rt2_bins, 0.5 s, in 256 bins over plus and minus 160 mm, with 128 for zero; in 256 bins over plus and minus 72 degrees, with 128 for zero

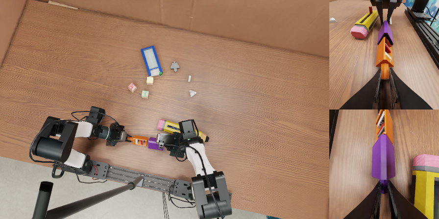R 170 -87 23, -4 50 -86, 100 5 -2, 15. L 163 97 17, 2 -86 -51, -100 -5 5, 15. Camera 55 -100 1172, 23 5 -97, 21 -98 0

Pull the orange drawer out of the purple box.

0 128 128 128 128 128 128 235 129 128 128 128 128 128 255
